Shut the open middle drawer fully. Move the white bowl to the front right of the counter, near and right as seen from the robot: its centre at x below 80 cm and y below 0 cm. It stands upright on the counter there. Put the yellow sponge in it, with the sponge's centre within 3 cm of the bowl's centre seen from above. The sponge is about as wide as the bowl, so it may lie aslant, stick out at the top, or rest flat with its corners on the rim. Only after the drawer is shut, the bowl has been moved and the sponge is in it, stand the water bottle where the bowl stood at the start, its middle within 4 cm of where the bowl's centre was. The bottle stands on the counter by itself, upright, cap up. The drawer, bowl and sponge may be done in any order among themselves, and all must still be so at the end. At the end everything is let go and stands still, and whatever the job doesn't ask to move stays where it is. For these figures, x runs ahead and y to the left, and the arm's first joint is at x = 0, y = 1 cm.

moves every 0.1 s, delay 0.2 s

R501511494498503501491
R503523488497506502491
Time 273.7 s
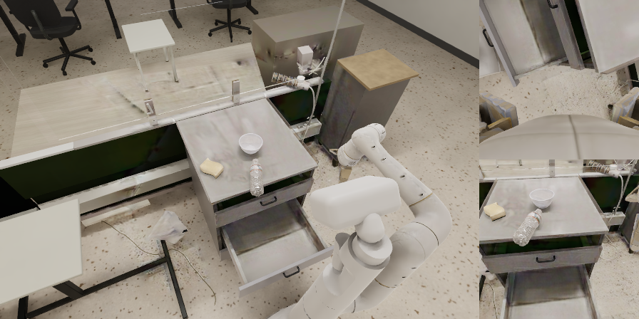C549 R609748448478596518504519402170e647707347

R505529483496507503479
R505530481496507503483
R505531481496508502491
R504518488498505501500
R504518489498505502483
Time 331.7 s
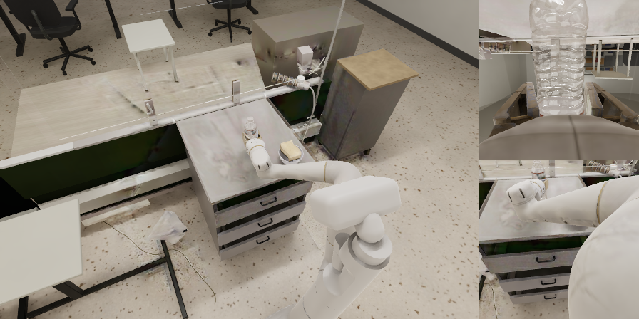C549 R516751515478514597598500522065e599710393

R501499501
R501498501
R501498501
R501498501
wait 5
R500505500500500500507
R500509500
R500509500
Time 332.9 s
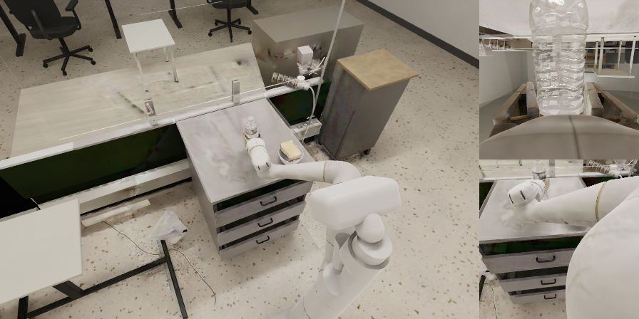C549 R516751516479512597598500521065e598711393

R500508500
R500509500
R501510499
R501506499
R501505500
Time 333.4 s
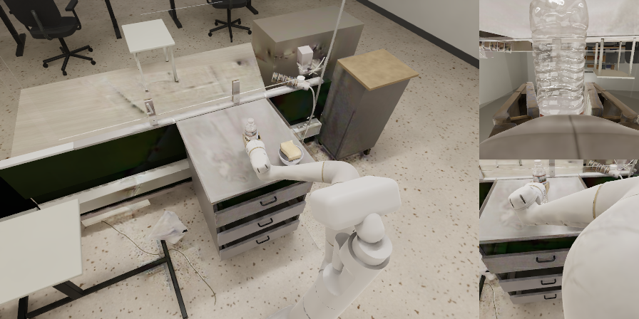C549 R516755516479512597598500521066e597711394

R500506500
R500507500
R500507500
R501506500
R501504500
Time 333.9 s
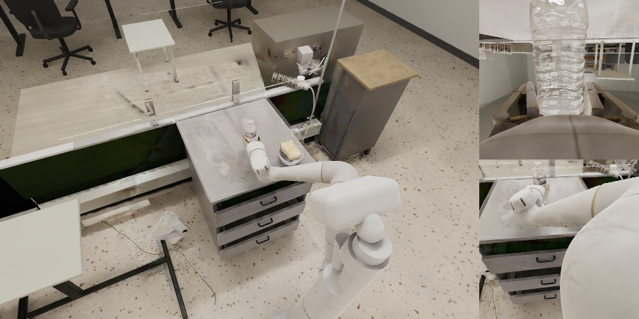C549 R516757516479512597598500521066e597711394

R501503500
R500502500
hold
R500501499500500500540
R500501499500500500540
R501501500500500500540
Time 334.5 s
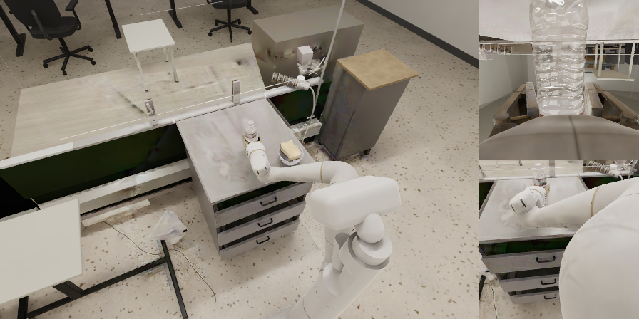C549 R516757516479512597598500521078e596712395

R501501500500500500523
R500501500500500500510
hold
hold
hold
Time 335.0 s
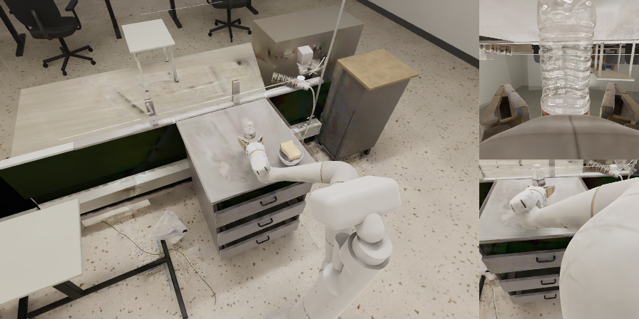C549 R516758516479512597598500521119e597711394

hold
R502498492
R504496483
R506491473
R506489468
R504490477
R503491481
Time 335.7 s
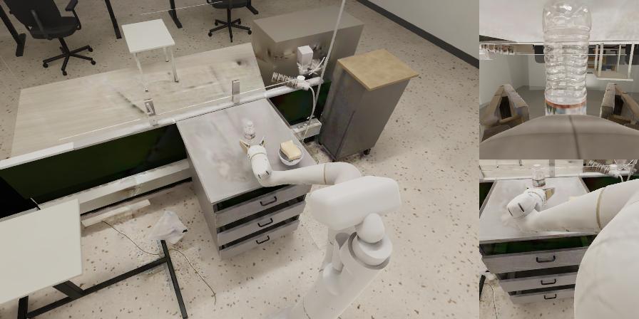C549 R518756507480513597598500520119e601710392

R503493481
R503493481
R503494485
R501496489
R501496491
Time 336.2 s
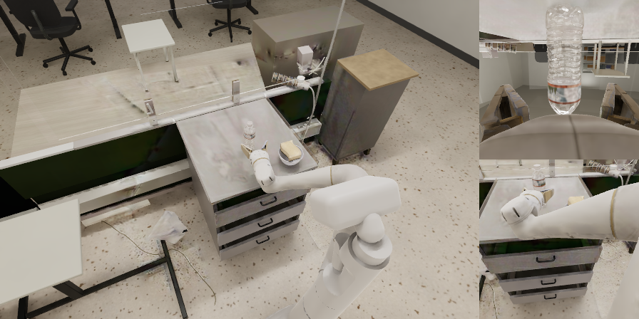C549 R520754498480513597598500520119e607708388

R501497492
R501497493
R501497494
R501497494
R501497494
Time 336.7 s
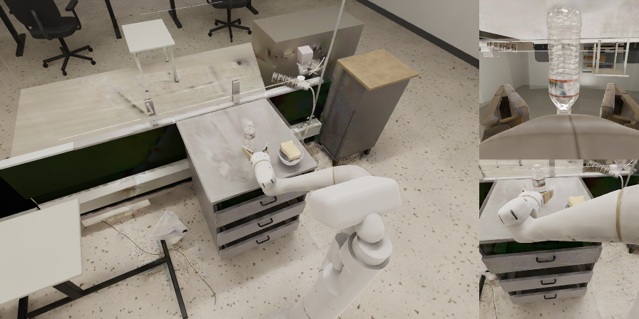C549 R521753495480512597598500521119e610708386

R500498494
R500498495
R500498497
hold
hold
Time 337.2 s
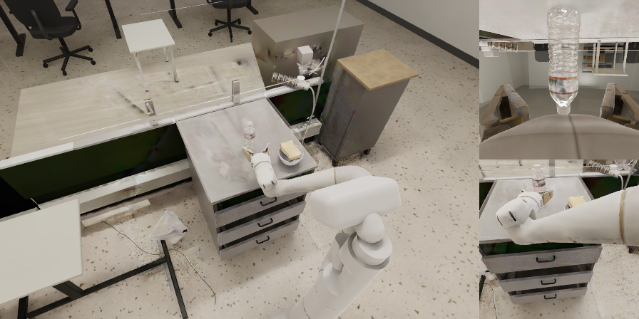C549 R521752493480512597598500521119e611708385

hold
hold
hold
hold
hold
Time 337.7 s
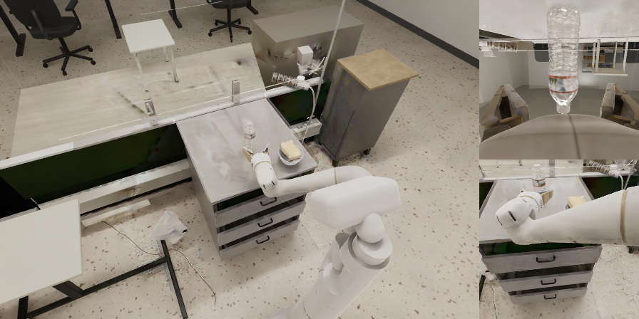C549 R521752493479512597598500521119e611708385

hold
hold
hold
hold
hold
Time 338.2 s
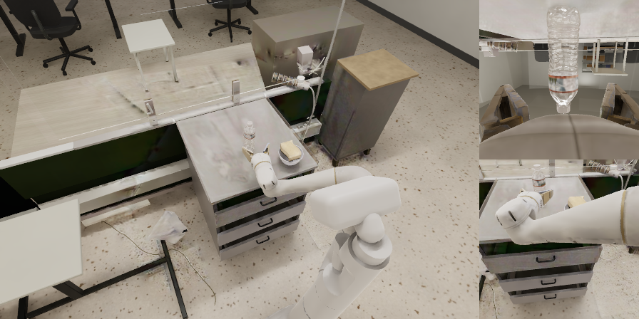C549 R521752493479512597598500521119e611708385

hold
